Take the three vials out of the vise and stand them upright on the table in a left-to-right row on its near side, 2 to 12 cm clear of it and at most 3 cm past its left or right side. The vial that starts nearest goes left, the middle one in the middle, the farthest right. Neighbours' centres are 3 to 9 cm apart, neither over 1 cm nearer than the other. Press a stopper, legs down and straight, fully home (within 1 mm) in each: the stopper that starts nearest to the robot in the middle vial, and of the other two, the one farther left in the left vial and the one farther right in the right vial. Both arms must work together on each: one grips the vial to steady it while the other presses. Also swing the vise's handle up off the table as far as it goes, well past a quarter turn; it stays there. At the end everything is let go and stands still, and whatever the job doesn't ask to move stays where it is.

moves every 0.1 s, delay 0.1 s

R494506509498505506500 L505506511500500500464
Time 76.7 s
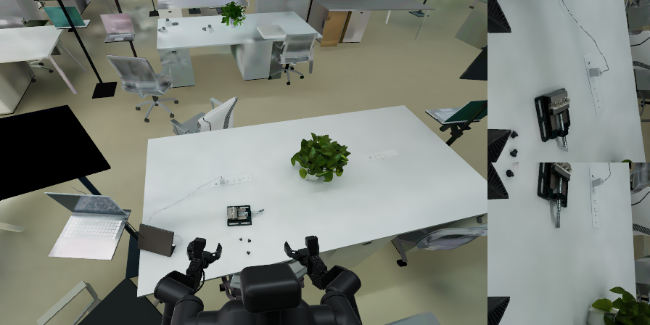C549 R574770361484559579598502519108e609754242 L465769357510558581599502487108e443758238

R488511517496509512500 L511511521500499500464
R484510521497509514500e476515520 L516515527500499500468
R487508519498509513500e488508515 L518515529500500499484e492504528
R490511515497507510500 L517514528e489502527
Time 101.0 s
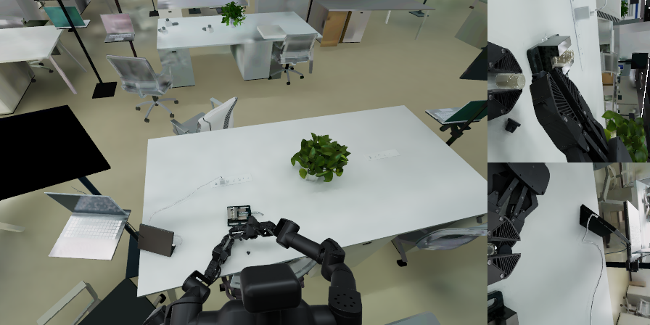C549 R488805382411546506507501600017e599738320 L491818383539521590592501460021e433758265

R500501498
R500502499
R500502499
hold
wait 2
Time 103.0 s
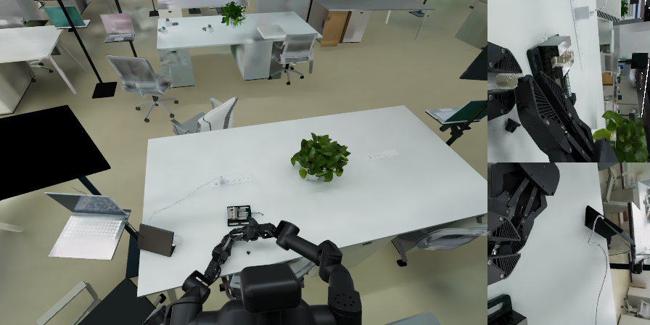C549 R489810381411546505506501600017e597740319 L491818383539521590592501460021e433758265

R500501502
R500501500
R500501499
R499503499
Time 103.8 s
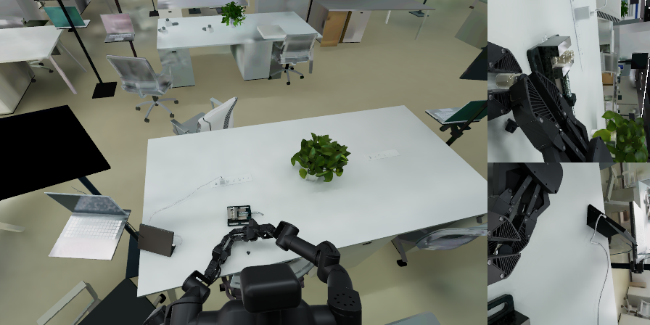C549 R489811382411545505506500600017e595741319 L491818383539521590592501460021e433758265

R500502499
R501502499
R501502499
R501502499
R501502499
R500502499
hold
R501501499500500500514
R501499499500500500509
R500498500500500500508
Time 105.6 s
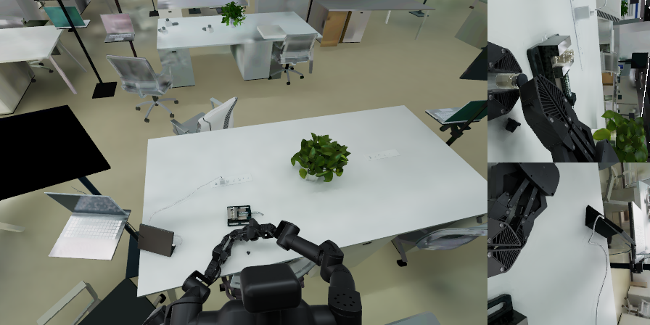C549 R490810381411546506507500600003e598740319 L491818383539521590592501460021e433758265

R500503502
R499503501
R500505501
R501507501
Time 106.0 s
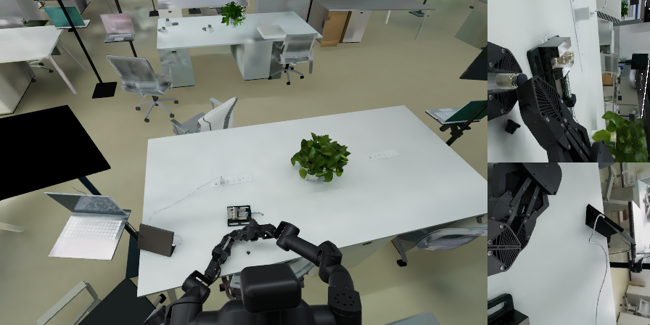C549 R489810382411545506507500600002e596741319 L490818384538521590592501461021e432758265

R501507500 L502500499
R502506500 L503501498
R502506500 L503500498
R503506500 L503500498
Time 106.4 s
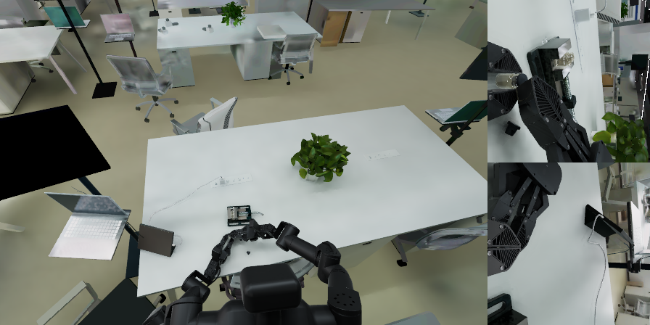C549 R489811382410544506506499600002e596741319 L490818384538521590592501461021e432758265

R503506500 L503500498
R503506500 L503500498
R503506500 L503500498
R503506500 L503500498
R503500500 L503500498
R503494500 L503500498
R502495500 L503500498500501500505
R500495501
R499496502
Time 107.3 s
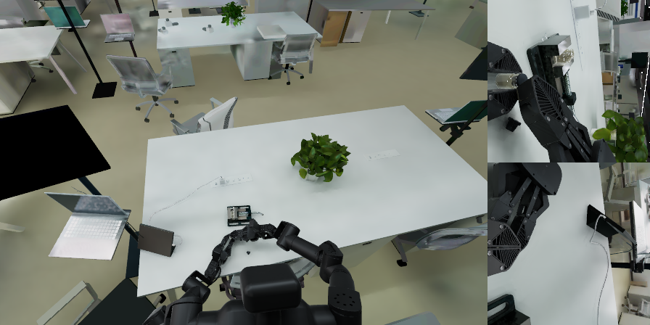C549 R490810381411546506507500600002e598740319 L491818383539521590592501460021e432758265

R500496502
R500496503
R500496503 L499500501500500500514
R499496503 L499500501500500500513
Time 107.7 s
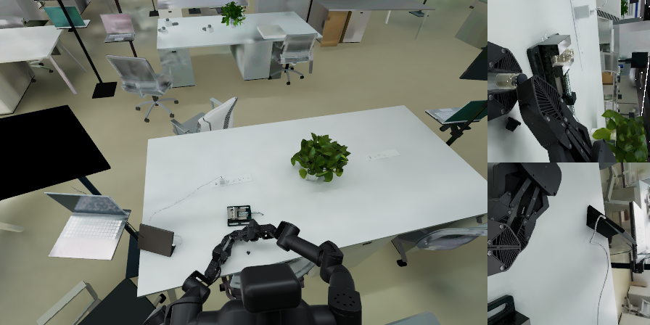C549 R490810381411546506507500600002e598740319 L491818383539521590592501460022e432758265

R499498502 L499500501500500500510
hold
hold
hold
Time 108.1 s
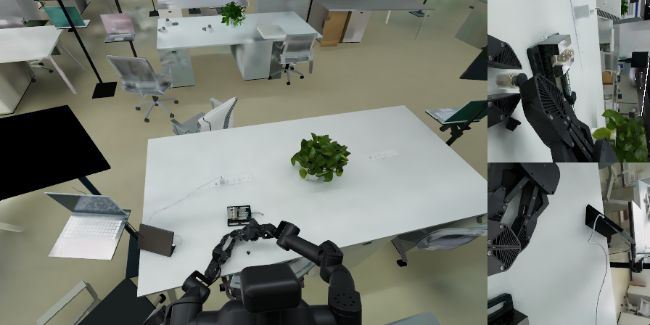C549 R490810381411546506507500600002e598739319 L491818383539521590592501460032e432757264

hold
R499500500499500494500 L495498492
R497500500499500489500 L491496483
R497497500499499486532 L484494476497499501539
R499498499499499484532 L480491473495499502539
R499497500500499489525 L485492481497500501530
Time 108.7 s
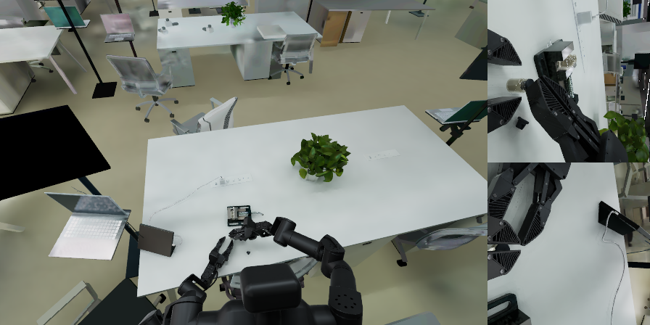C549 R490811382422562506508501600025e598735323 L485815375538524589592501461060e425753260

R498500500500499497509 L483492496496501501512
R500509499 L475490509495500502500
R501512498 L471485514496500503500
R500511496 L476484517495500503500
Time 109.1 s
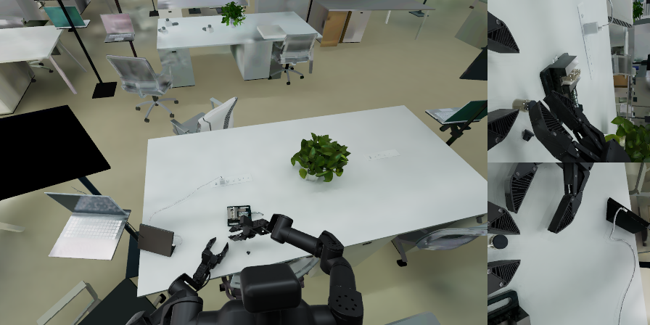C549 R489810383423564506507500600033e597733325 L477813375537530588592500461071e417747259

R501510496 L476484521495500503500
R503511496 L479482522496500502500
R504511496 L491483526495500502500
R505511495 L503482531495500503500
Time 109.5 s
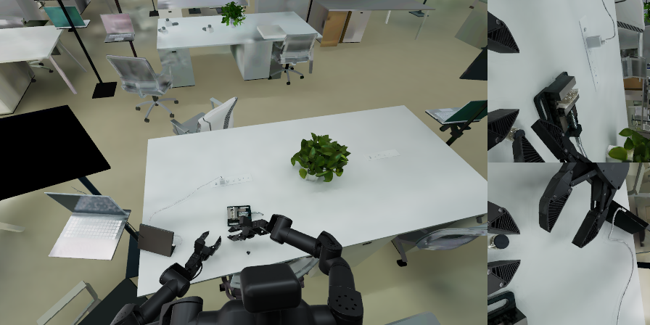C549 R487811383422563506507499600034e596734325 L467808384535541584592500461071e411741264

R505511495 L508479532497501502500e505503519
R505511495499500498481 L515481529497500502500e510507520
R505511495499500498481 L522485528495499502500
R506512496499500497485 L525484526496500502500
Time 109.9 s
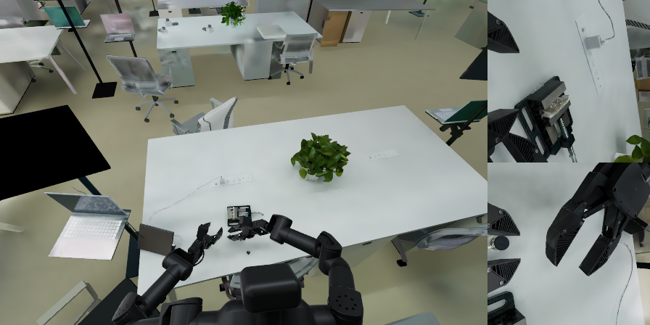C549 R487811383422563506507499600025e596734325 L470804394534548581592500462071e412741271

R507511496499500497494 L525485525496501502500
R507511496 L524488522496501502500
R507511496 L519489519497500502500
R507507497 L515493515
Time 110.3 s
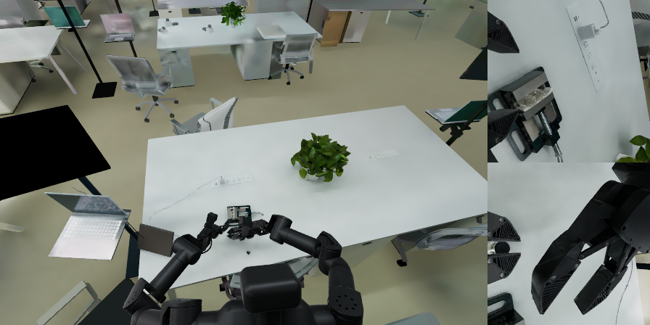C549 R487811382422563506507499600015e596734325 L480799404532555577592500461071e418744283

R507505497 L513495513498500501500
R507503497 L511498510
R506503498 L508497508499500501500
R504500498 L504500503
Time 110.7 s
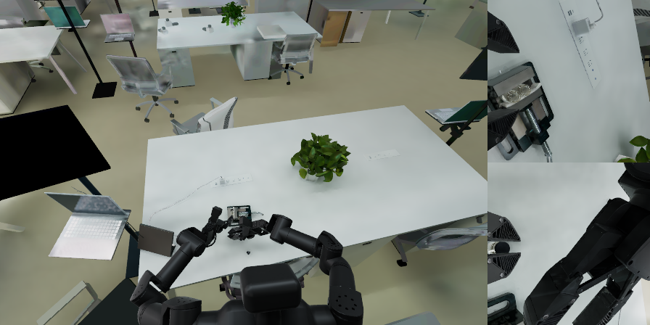C549 R488811382423564505507500600015e597733325 L483797408532557576592500461071e421745288

R503497498
R502495499
R501494500
R501494500
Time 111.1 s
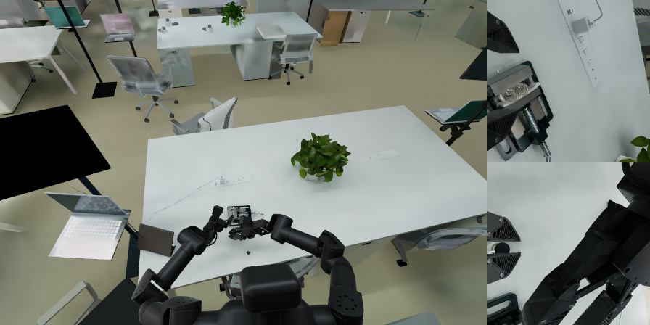C549 R489809381424565505507500600015e598732325 L484797409531557576592501461071e422745289

R500493500
R500494501
R500497501
hold
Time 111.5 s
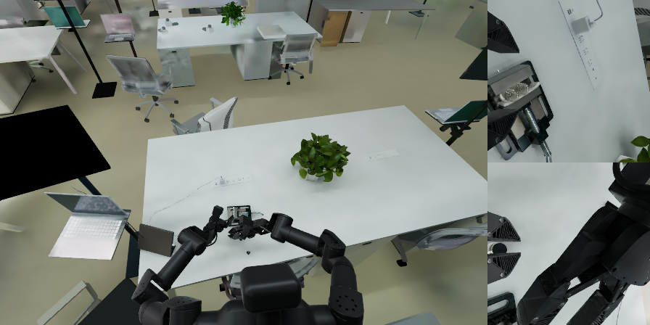C549 R489807381424565505507500600015e599732325 L484797408531557576592501461071e422745289

hold
hold
R501503499500500500519
R500506497500500500519
R500513497500500500515
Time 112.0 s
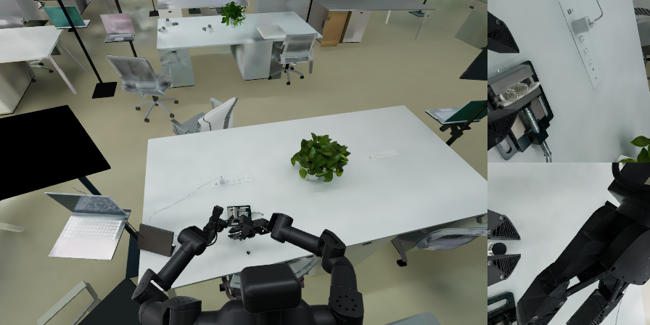C549 R489808382424565505507500600024e598732325 L484797408531557576592501461071e422745289

R500517497499500500505
R500517496
R500514497
R500509497
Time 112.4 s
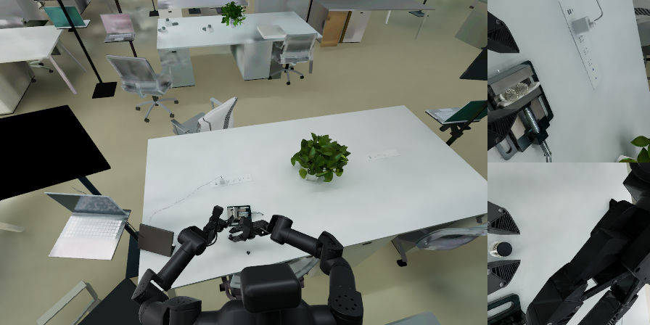C549 R489813382424564505507500600033e597734324 L484797408531557576592501461071e422745289

R500506497
R500503497500499500481
R500503497500499500481
R500503497500500499485
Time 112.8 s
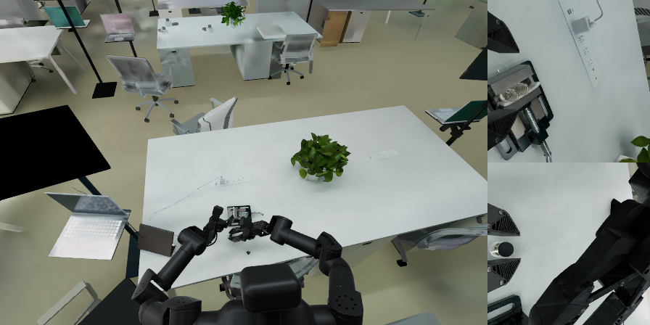C549 R489813382423564505507500600025e596734324 L484797408531557576592501461071e422745289

R500503497500500499494
R501503498500499500495
R501503498500500500495
R501503499500500499505
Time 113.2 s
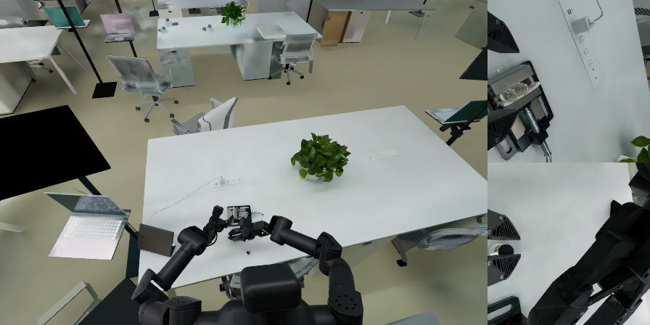C549 R488813381423564505507500600019e596734324 L484797408531557576592501461071e422745289

R501502499
R502502499
R502497499
R502493499
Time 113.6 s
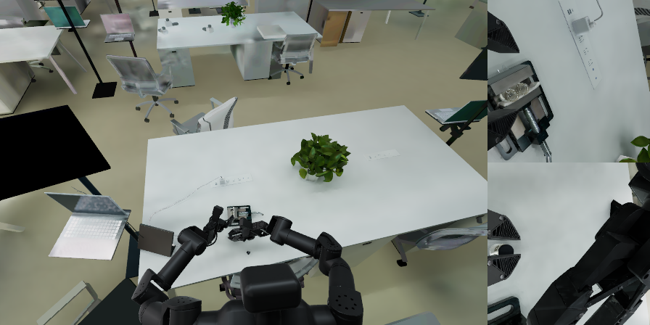C549 R488813381424565505506500600019e597734324 L484797408531557576592501461071e422745289

R501485501
R498477503
R497480504
R497488504
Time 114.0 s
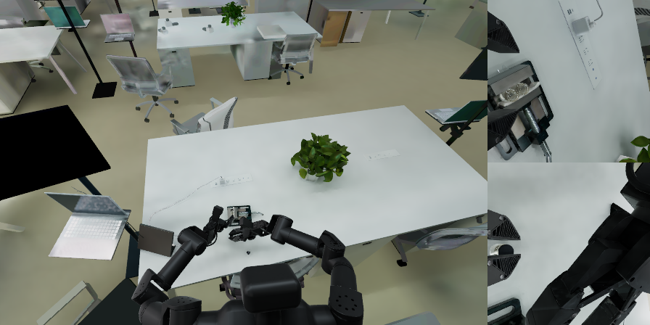C549 R489809380424565504506500600019e599732325 L484797408531557576592501461071e422745289

R498494503
R498494503
R498494503
R498494503
R499496503
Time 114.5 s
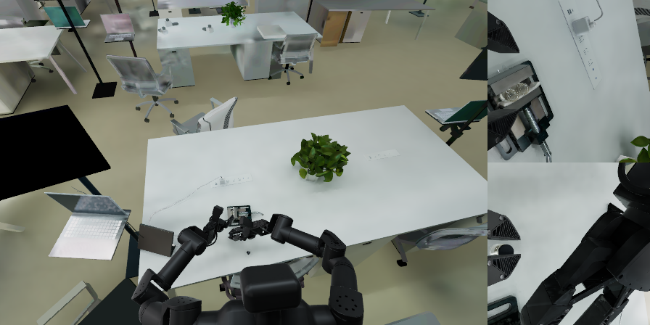C549 R489808380424565505506500600019e599732325 L484797408531557576592501461071e422745289

R499497502
hold
hold
hold
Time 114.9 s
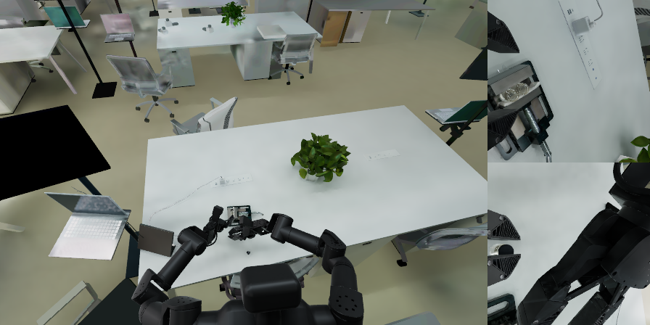C549 R489807381424565505506500600019e599732325 L484797408531557576592501461071e423745289

hold
R513500503 L508505508499493500463
R525499506 L515511517499487500463
R535500509 L520512517500488499471
R536499509 L514513515500489500488
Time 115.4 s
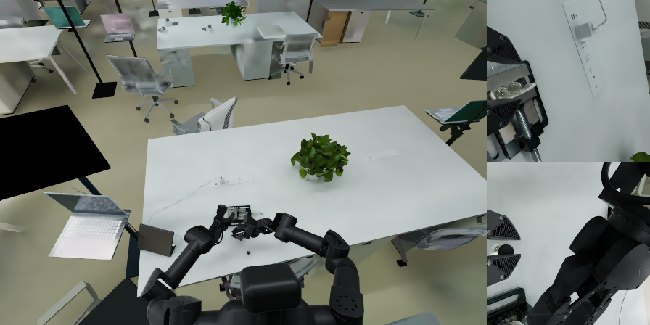C549 R495807382424565505506500600019e603731324 L487800413522558579596501472041e429749292

R535499509 L511513512500491500500
R535500509 L508512509500496499500
R536500509 L504511507
R530501508 L501508505
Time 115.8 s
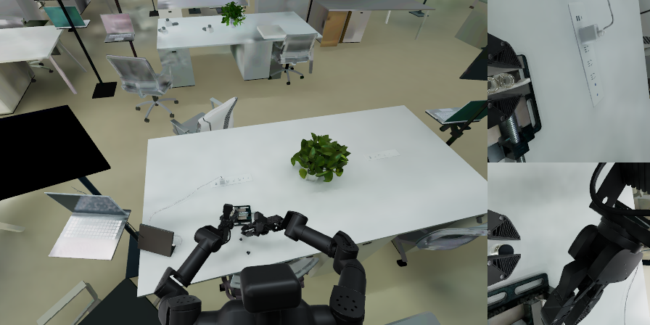C549 R510806386424564505506500600019e610729322 L491806418514558580598500482034e439752295

R520512506 L502503502
R511521503
R506524498 L500499501501500500466
R502520496e492513495 L500499501501500500466
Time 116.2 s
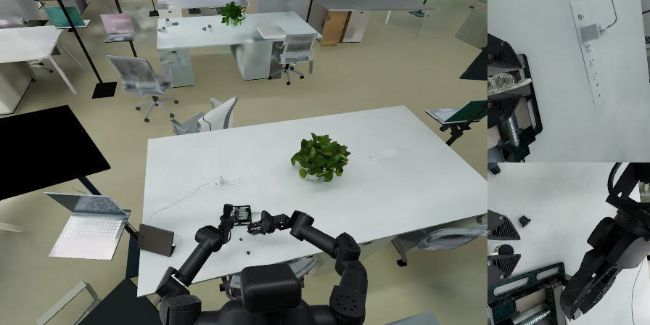C549 R516811390424564506507499600019e611730321 L491806418514557581598501482025e440752296

R500511496499500500515 L500501500500500500476
R499504497499501501515 L500501500500500500482
R500503497499500500513 L500501500500500500482
R500502498499500500505 L500501499500500500482
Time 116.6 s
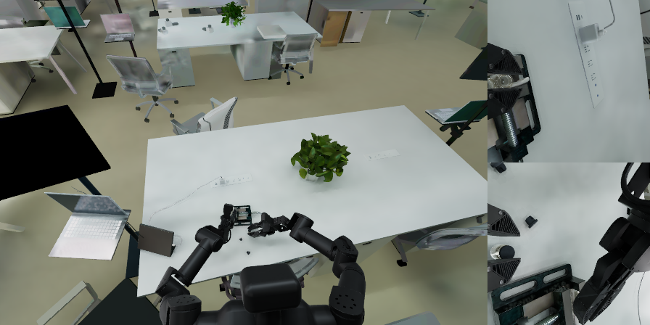C549 R516814389424564506507500600032e609732320 L491806419514557581598500482019e440752296

R500502499
R499502499
R499502498
hold
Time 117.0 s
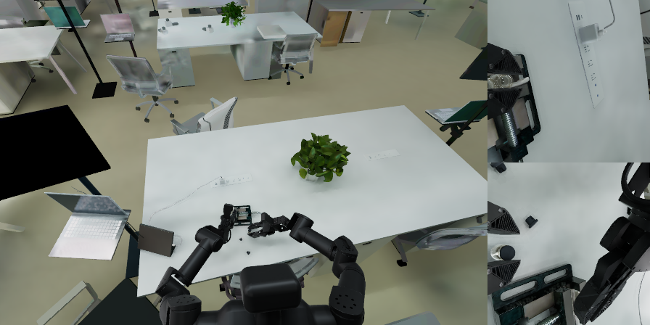C549 R516814389424564505507500600033e609732320 L491806419514557581598500482019e440752296

R500500499 L500495500
L500489500
R500487500 L500476501
R501476500 L500465503
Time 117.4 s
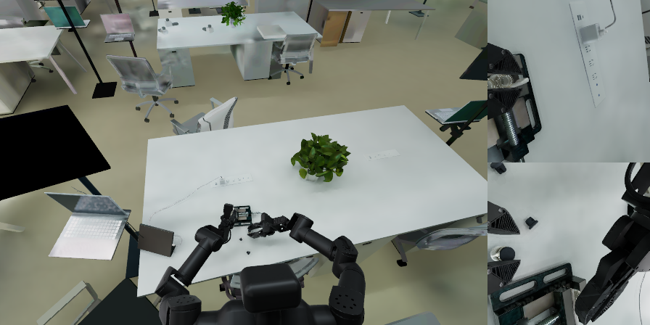C549 R516814387424565504507502600033e610732320 L491803417515558580598500482019e439752296

R500480503 L499474504
R500491503 L499489503
L499498501
L499498501
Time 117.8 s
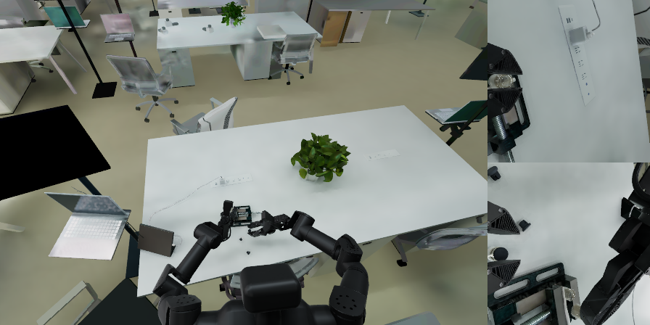C549 R516808388424564505507501600033e612730320 L491797418515557581598500482019e438751297

L499498501
L499498501
L499498501
L499498501
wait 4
R500496491501499498500 L497500487500502500490
R499492482502498496500 L495500473500504500490
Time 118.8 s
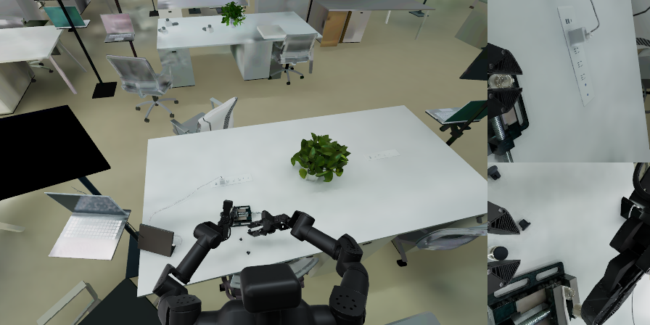C549 R516808387424565505507500600033e614729320 L491796417515557581598500481019e435751294

R499493481503497493507 L493503463499505500490
R500497484505496491507 L494503461499506500490
R499498486505495490505 L493503462499506500490
R499499486505494490500 L493503462499506500490
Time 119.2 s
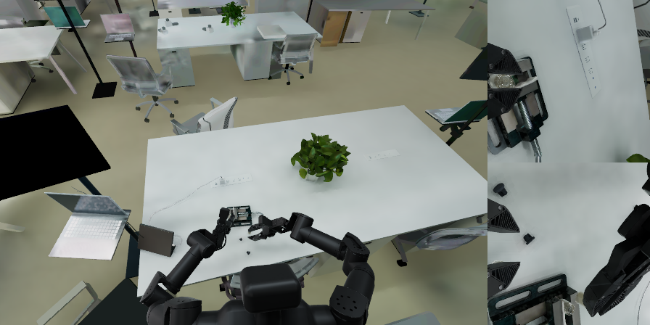C549 R517807380432573506502494600039e618725320 L488796403521557579596501474019e426749285

R498499487505494490500 L493503462500506500490
R499500487504495490500 L493504462500505500490e479493470
R499499492503497494500 L496504473499503500490e488496479
R498499490503495493500 L497514478499504500490
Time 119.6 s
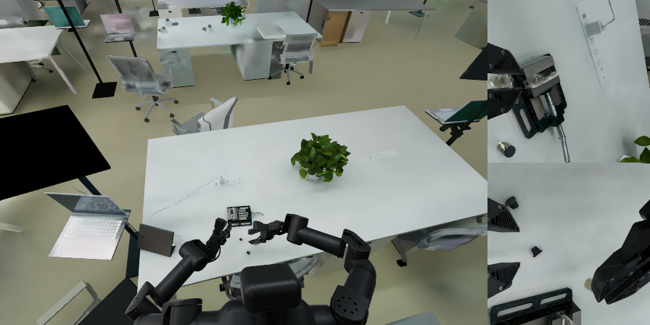C549 R517806376441581507495488599039e618722322 L486797390526558577595501468019e418747275

R500502486504494489500 L496523477500506500490
R496499486504494490500 L496527476499505500490
R496500485504493489500 L498530485499503500490
R499501483504492486500 L500532494499503500490
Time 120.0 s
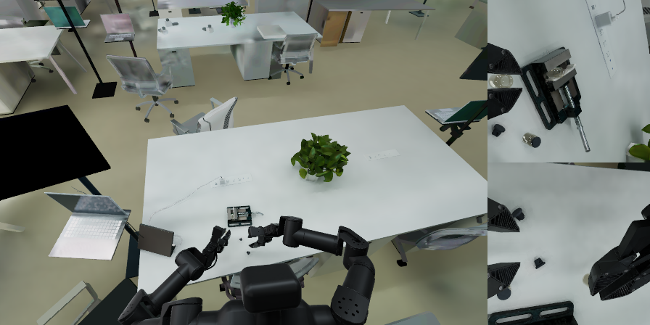C549 R518807372453588507487485598039e616719324 L485803384531557576592501462019e415745270

R496500487512473489500 L500530495
R496498496520454494500 L500522497
R506503499522449493500e506481504 L501511498500500500514
R509504502522450493500e501484505 L501506497499500500512
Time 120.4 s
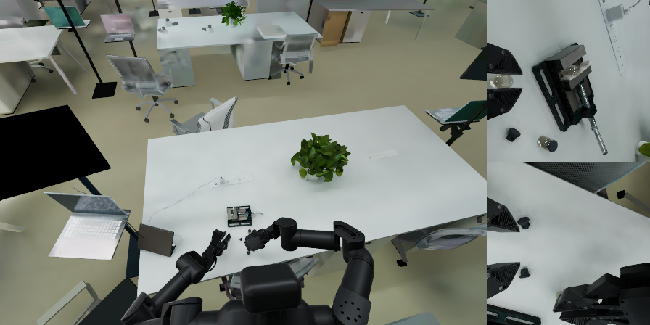C549 R516807368460591508435466568039e613712329 L485812383532557576592501460019e417747269

R505503501521451494500 L501503498499500500510
R504502503522451494500 L501502498
R503500503522450494500 L500504499507500496500
R503500503522450494500 L500507498514500493500
